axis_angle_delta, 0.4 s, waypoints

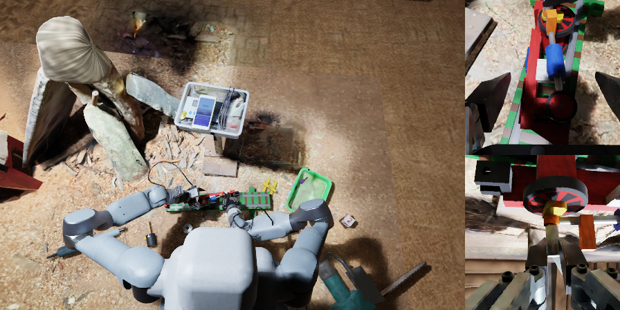R 411 15 148, 76 27 -59, -34 94 -2, 12. L 380 124 163, 18 -69 -70, -96 -28 3, 78. Camera 25 -30 1568, 40 1 -92, 3 -100 0

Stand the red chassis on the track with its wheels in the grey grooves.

right position: 0.0 0.0 0.0; gripper: 0.0
left position: -1.0 7.7 -2.3; rotation: 0.28 0.06 -0.96 4.5; gripper: 7.9
